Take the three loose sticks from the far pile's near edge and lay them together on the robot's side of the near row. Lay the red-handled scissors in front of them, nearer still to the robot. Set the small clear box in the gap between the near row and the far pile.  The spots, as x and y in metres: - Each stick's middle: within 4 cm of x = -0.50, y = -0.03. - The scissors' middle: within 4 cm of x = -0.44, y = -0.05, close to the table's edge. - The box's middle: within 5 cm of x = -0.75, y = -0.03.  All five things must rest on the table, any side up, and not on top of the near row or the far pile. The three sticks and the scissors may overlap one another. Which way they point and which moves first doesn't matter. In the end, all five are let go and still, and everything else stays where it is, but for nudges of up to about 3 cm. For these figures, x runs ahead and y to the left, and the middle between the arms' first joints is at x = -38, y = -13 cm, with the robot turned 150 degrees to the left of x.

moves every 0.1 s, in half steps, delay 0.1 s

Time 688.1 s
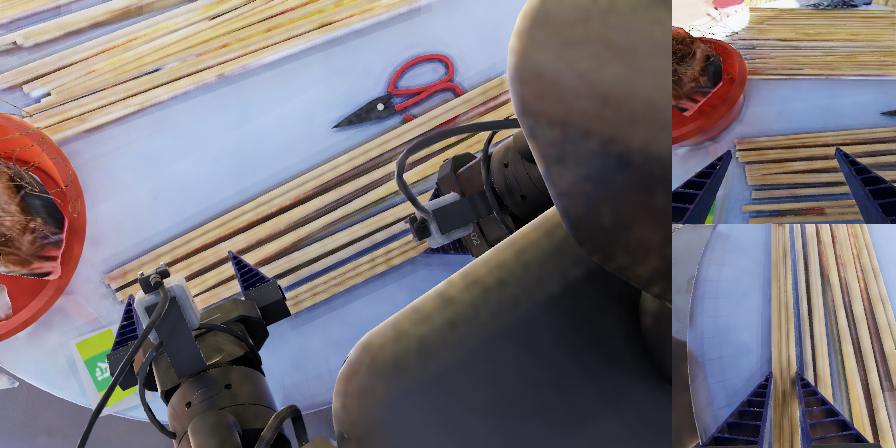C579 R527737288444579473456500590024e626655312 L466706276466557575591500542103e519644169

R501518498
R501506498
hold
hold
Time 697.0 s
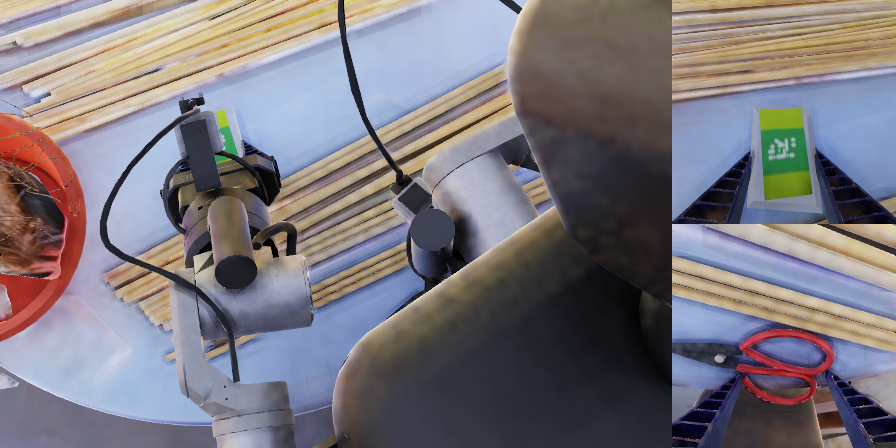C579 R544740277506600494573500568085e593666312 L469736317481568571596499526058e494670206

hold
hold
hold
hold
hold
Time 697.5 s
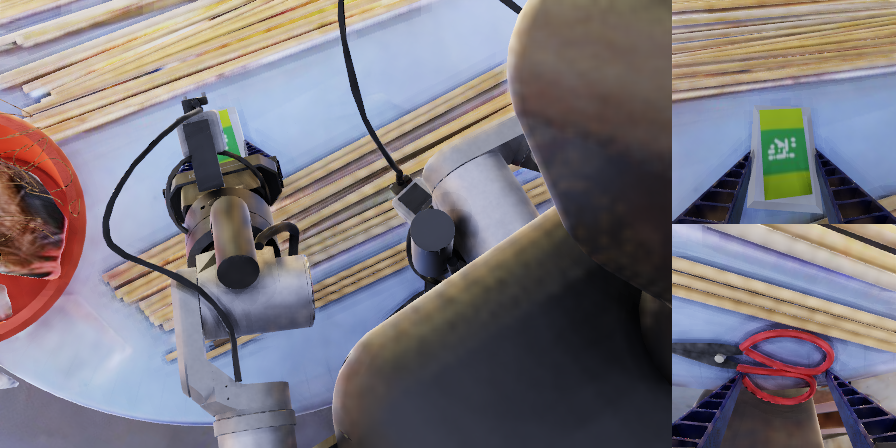C579 R544740277506600494573500568085e593666312 L470736317482568571597499526058e494670206

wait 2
R501500498500500500516 L500500500500500500518
R501500498500500500516 L500500500500500500518
R500500500500500500514 L500500500500500500516
hold
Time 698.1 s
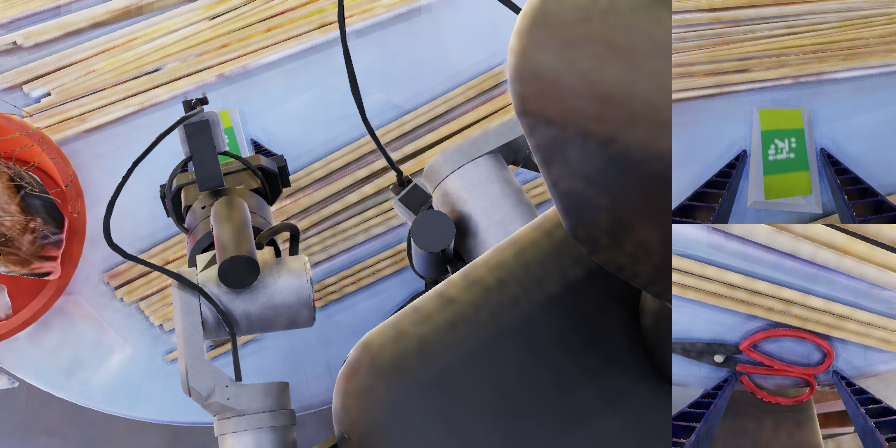C579 R544741277506600494573500569099e593666312 L470736317482568571597499526074e494670205

hold
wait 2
R500478500 L500480497
R500458500 L502460494
R505440531504500505500 L501434478
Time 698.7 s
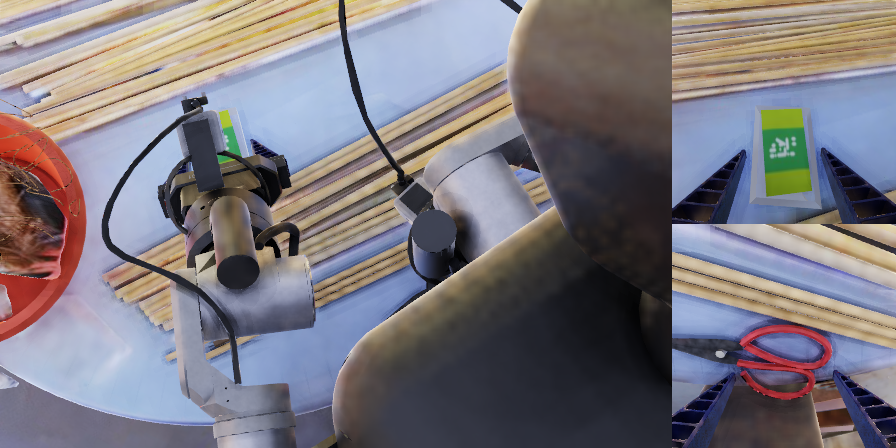C579 R544738277507600494573500569100e593665314 L470734316482568571597499526075e494670204

R513432561507500507500e517464569 L498418462e476482451
R515442575509500509500e520454578 L492428450e475474440
R510456574509498509500 L494444444
R508472553505500506500 L492466453
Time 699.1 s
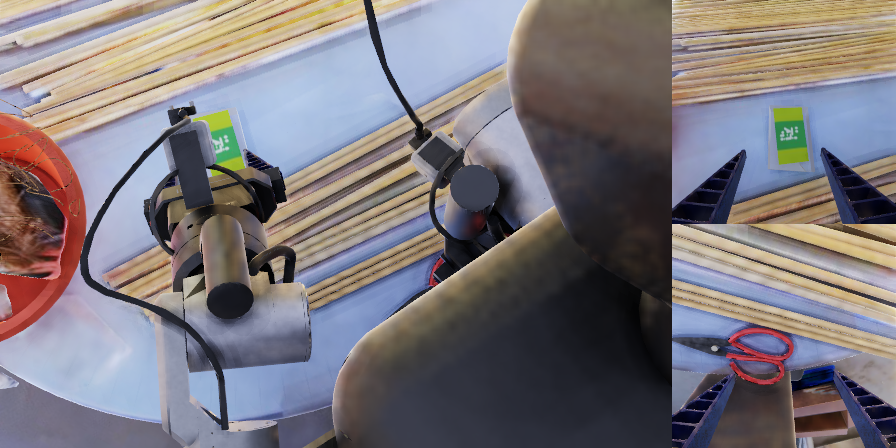C579 R547726288502600498573500568100e596659324 L470720308482568571597499525075e490666195

R505480538504500505500e508464543 L486474468
R503488517e498474533 L491486486
R500496510 L492494494
L493496500
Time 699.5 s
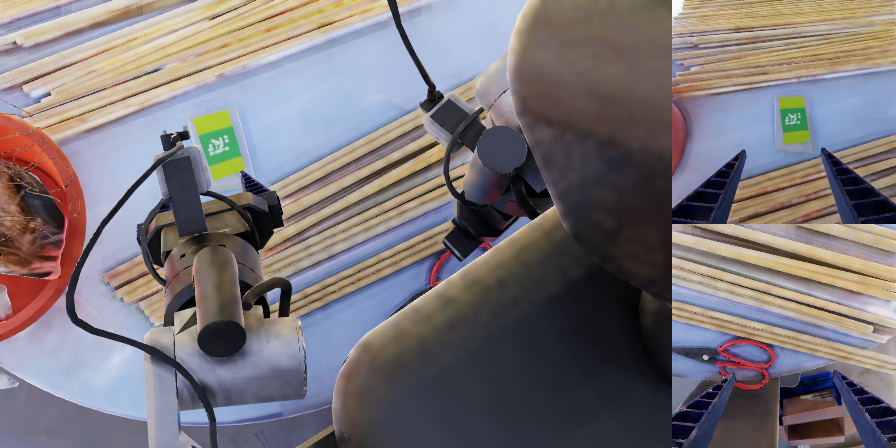C579 R548723295499600500573500568100e599654330 L470717302482568571597499525075e490663189

L493496500
L493498500
L493498500
L493498500
L493498500
L493498500
L496498499
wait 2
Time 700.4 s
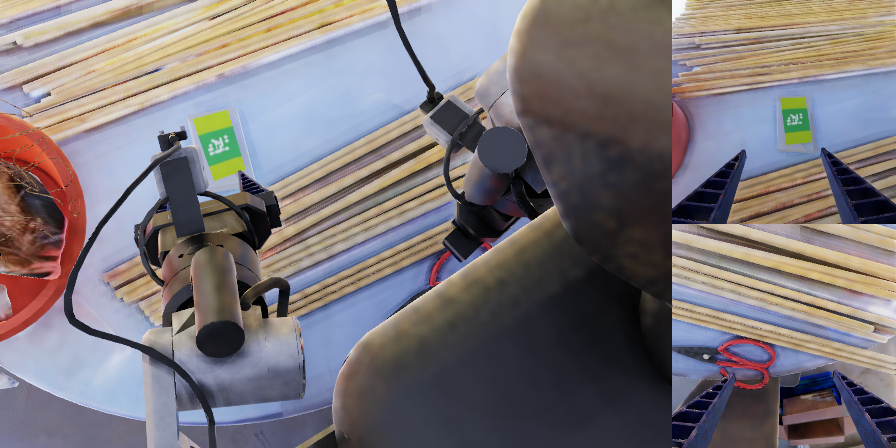C579 R548723295499600500573500568100e599654331 L469716302482568571597499526075e490663189

hold
hold
hold
hold
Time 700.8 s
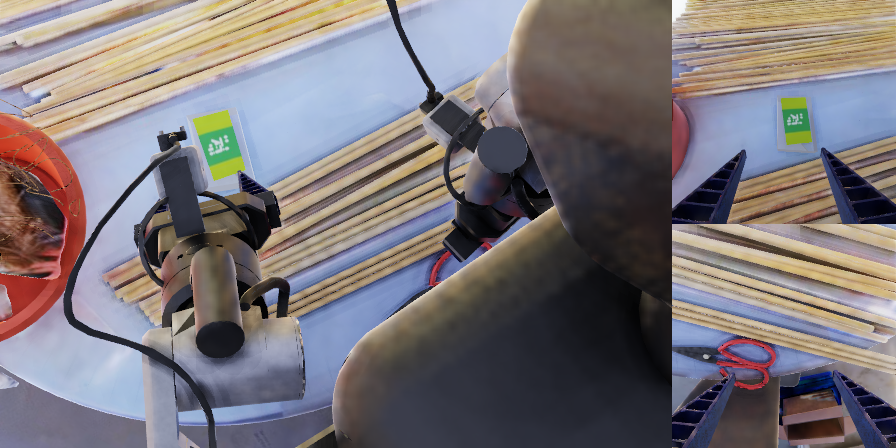C579 R548723295499600500573500568100e599654331 L469716302482568571597499526075e490663189

hold
hold
hold
hold
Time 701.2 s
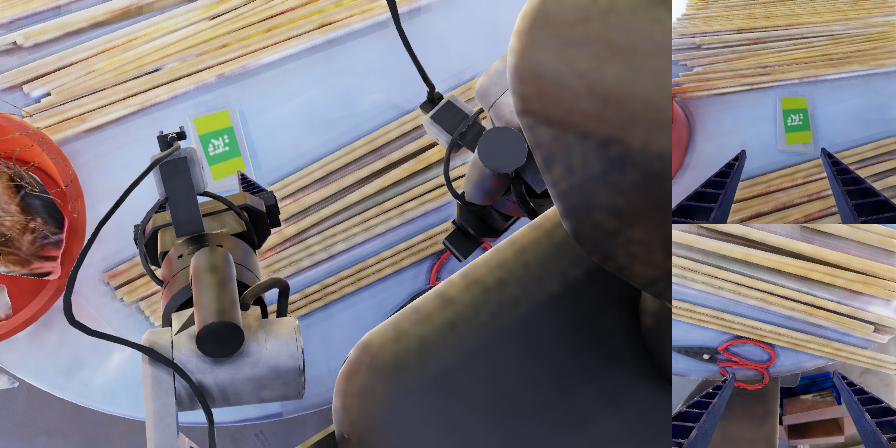C579 R548723295499600500573500568100e599654331 L469716302482568571597499526075e490663189

hold
hold
hold
hold
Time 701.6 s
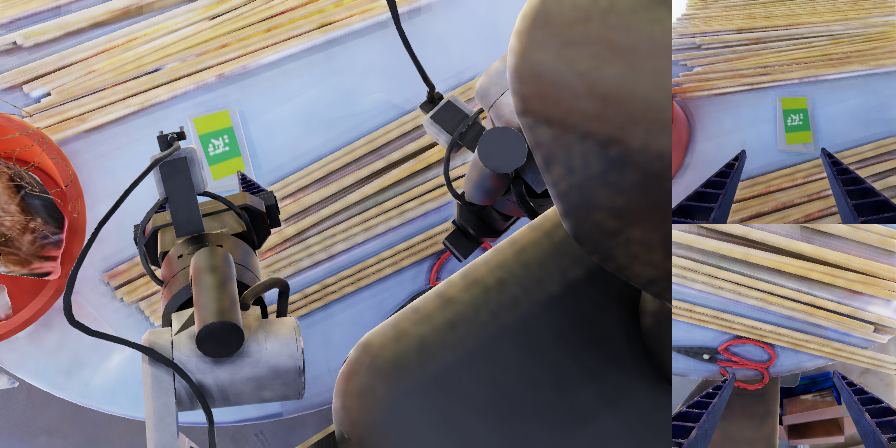C579 R548723295499600500573500568100e599654331 L469716302482568571597499526075e490663189

done
